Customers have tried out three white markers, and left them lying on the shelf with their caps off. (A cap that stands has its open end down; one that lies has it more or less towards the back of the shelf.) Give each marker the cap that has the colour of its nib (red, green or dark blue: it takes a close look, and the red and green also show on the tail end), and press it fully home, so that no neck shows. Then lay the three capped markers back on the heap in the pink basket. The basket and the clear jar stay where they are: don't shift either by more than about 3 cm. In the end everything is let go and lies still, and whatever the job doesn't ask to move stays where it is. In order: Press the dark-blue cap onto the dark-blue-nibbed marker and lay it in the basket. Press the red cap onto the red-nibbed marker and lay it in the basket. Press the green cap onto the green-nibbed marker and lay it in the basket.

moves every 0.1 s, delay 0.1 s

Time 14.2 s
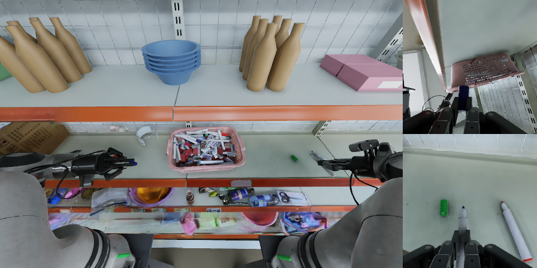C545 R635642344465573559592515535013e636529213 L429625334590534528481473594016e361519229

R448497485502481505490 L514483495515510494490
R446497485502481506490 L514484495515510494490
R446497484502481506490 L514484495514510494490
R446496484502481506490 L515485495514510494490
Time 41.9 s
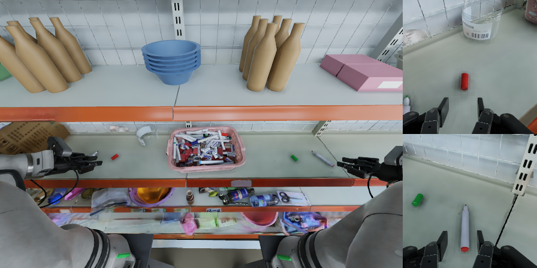C545 R661641346459556572587500550045e637555203 L377640348542569559580502440045e367558200

R499499497 L501498500
R499499497
R499499498
R499499498
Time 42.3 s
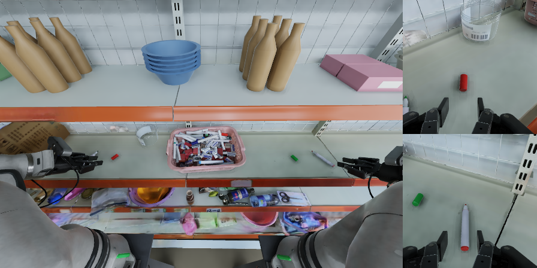C545 R661641346459556572587500549045e637555203 L378640349543569559580501440045e367558200

R498499499
R498499499
hold
hold
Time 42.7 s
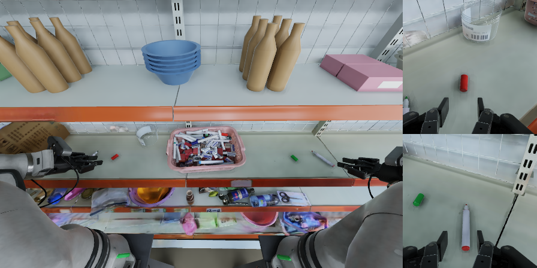C545 R660641345459556572587500550045e637555202 L378640349543569559580502440045e367558200

hold
hold
hold
hold
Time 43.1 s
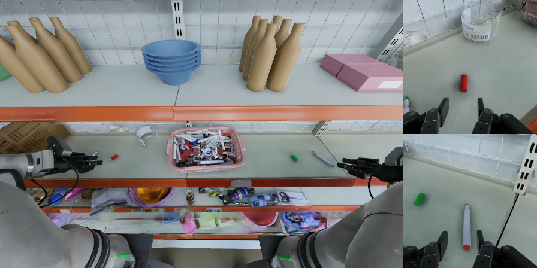C545 R660641345459556572587500550045e637555202 L378640349543569559580502440045e367558200

R501499502
R501499502
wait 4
R495506512 L507507510
R489511522500499500500 L512513520
R490512522 L512513520
R489517526 L513519524
R491519524 L509521525e471504534
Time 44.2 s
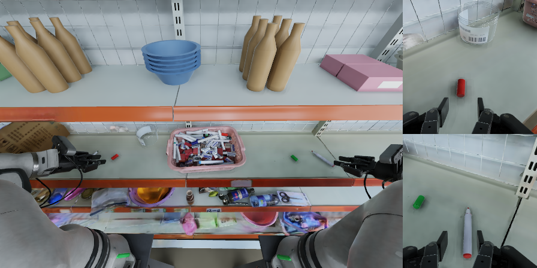C545 R658641349458556571586500551045e639555205 L381641351544568559579502439045e364558203

R493520522 L506522524498497501500e473504534
R495520520 L505522522498497501500
R498518518 L503520518498498501500
R501514515 L500515514
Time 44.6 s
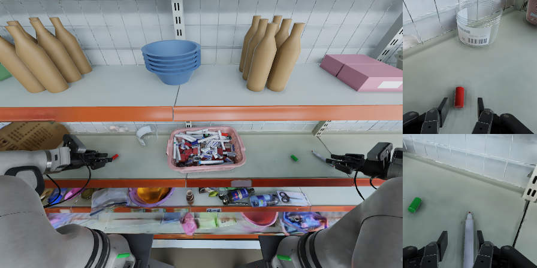C545 R654645353457556571585500552045e642556209 L385645356544568559579502439045e359559210

R502514513 L499514511499497500500e487501519
R502514512 L498514510499497500500e489501517
R502515512 L500515510499497501500
R501516512 L500516510499497501500
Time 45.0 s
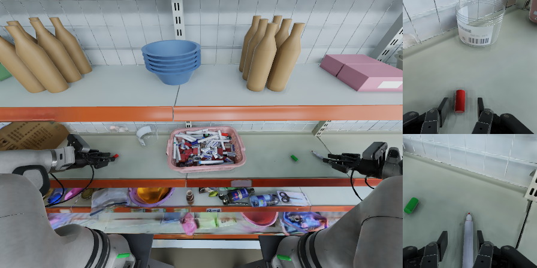C545 R653646355457556571585500552045e644556211 L385647358544568559579501439045e356559213

R501516513 L500515510499497501500
R502515512e508511510 L500514509
R503512510e506509509 L499511507
R503510508 L498509506
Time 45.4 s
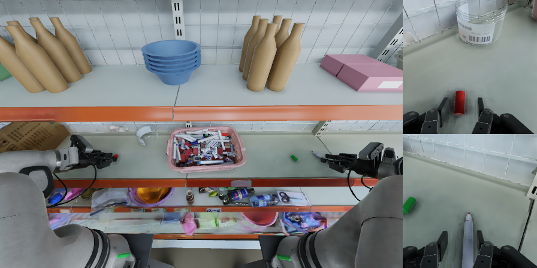C545 R652649357457556571586500552045e645557212 L386649360544568559579502439045e354560216

R504508507 L497508505
R504508506 L497507505
R504508506 L498507505
R503507506 L499506505
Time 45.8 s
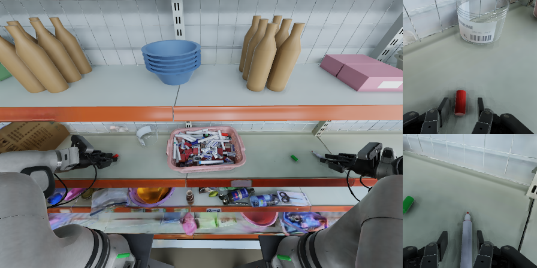C545 R653650357458556571586500551045e645558213 L386650360543568559580502440045e354560217

R501505505 L500504504
R501502504 L500502503
hold
hold
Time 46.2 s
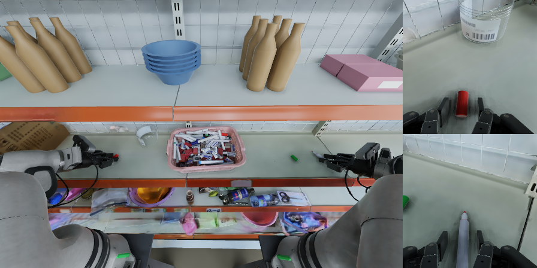C545 R653651359458556571586500551045e646559215 L386652361542569559581502441045e353560219

hold
hold
R499499498
R499499498
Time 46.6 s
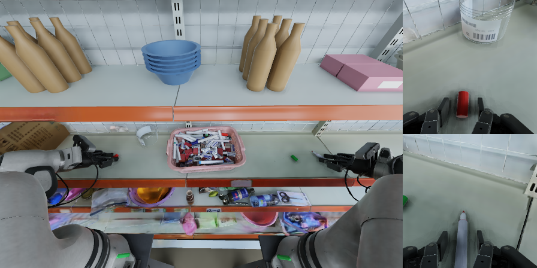C545 R653651359458556571586500551045e646560215 L386652362542569559581502441045e352560219

R499499498
R499499498
R499499498
R499499498
R499499498
R499499498
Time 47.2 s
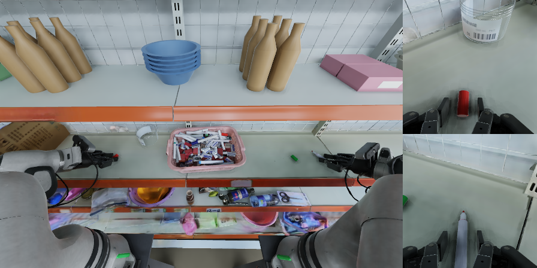C545 R653651359458556571586500550045e646560215 L385652361542569559581502441045e353560219

R499499499
R498499499
R498499499
hold
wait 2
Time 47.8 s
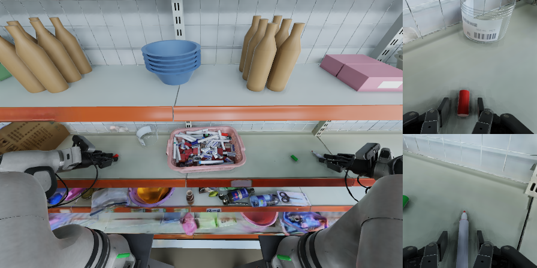C545 R653651359458556571586500550045e646560214 L385652361542569559581502441045e353560218

hold
hold
hold
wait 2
R501500500500500499460 L500500500500501500460
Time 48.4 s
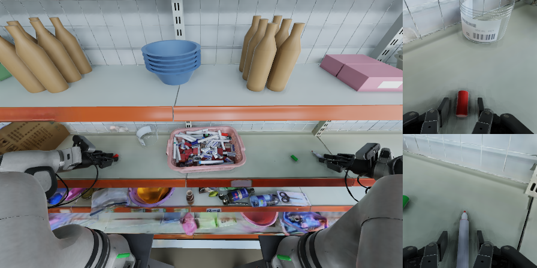C545 R653651359458556571586500550045e646560214 L386651361542569559581501441045e353560218

R501500500500500499460 L500500500500501500460
R501500500500500499460 L500500500500501500460
R500500500500500500468 L499501500500501500469
R500500500500500500478 L499501500500500500478
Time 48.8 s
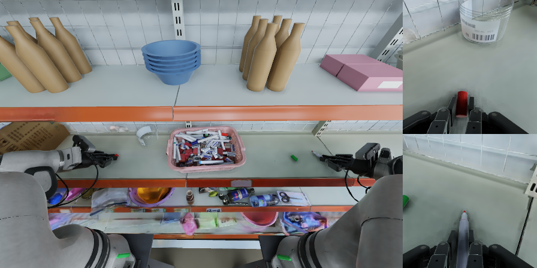C545 R653651359458556571586500550018e646560214 L386651361542569559581502441019e353560218

R500500500500500500487 L499501500499500500485
R500500500500500500487 L499501500499500500486
R500500500500500500487 L499501500499500500486
hold
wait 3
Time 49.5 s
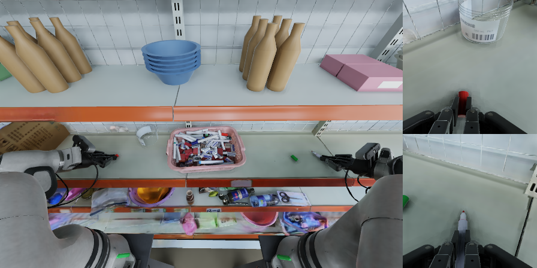C545 R653651359458556571586500550013e646560214 L386651361542569559580502441015e353560218

R492488497501497499490 L502490497499500498490
R483475493503495499490 L505478494498500495490
R470470491504491498490 L514472492497500492490
R460471488505488498490 L523469491497500490490
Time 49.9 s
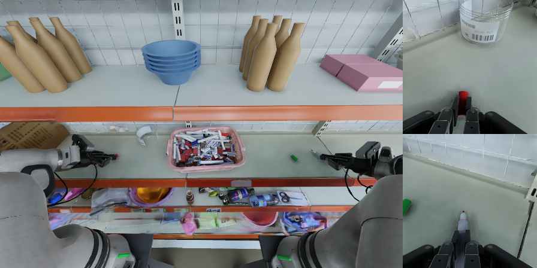C545 R651648359457555572586499552013e645559213 L386649361544569557581498441015e353560217

R454475487505486497490 L531471490497500489490
R465484490504489498490 L526479492498500491490
R463487492504488498490 L527482494498500491490
R461488493505487498490 L528484495497499490490
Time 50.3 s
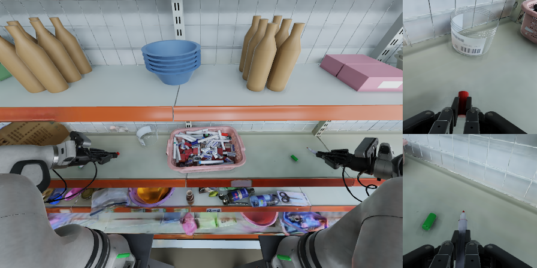C545 R640641357451553570580495560013e642556209 L392643358550567555580488441015e356559214

R455487493506486497490 L532483496496499488490
R465489494505489498490 L526485498497499490490
R464489494505488498490 L527486499497498490490
R461489494506487498490 L528486499496498489490e500500500
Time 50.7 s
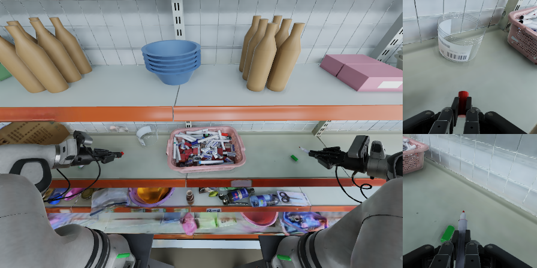C545 R629638356445551566573490568013e641556207 L399640357557564552578479440015e356559213

R455488494507486497490 L532485498495497487490e499501501
R465491496506489498490 L526488498496498489490
R464490496506489498490 L528488498495498489490
R462490495506488499490 L531489497494499489490
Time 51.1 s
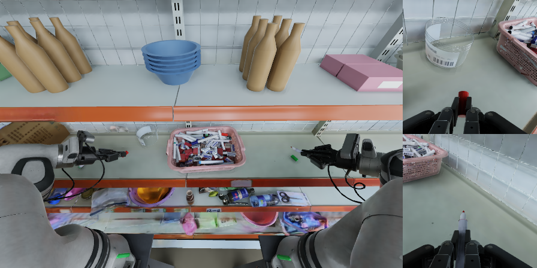C545 R617635355439549562565486575013e641556207 L406638356563560550575470441015e356560213

R455489495507486498490 L536487496493499487490
R465491496506489499490 L529490498494499490490
R464490497507488499490 L531490497493499490490e495496509
R461491497507487499490 L533490495492500490490e493495511
